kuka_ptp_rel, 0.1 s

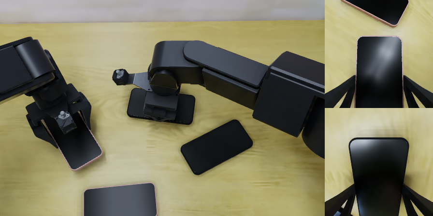R joints -59 14 80 -63 -58 24 74, 482 -28 24, 0 7 -100, 96 -27 -2, 73. L joints 77 -27 -108 71 -37 -60 58, 422 171 51, -44 -20 -87, -45 89 2, 73. Camera 117 14 760, 43 -5 -90, -12 -99 0

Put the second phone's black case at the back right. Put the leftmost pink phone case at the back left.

R: PTP_REL {A1 -1.40, A2 0.68, A3 1.59, A4 0.07, A5 -1.32, A6 -1.10, A7 -0.28}
R: GRIP(32.7)
L: PTP_REL {A1 -0.70, A2 -0.19, A3 2.53, A4 -1.65, A5 2.65, A6 -2.48, A7 -3.10}
L: GRIP(32.9)
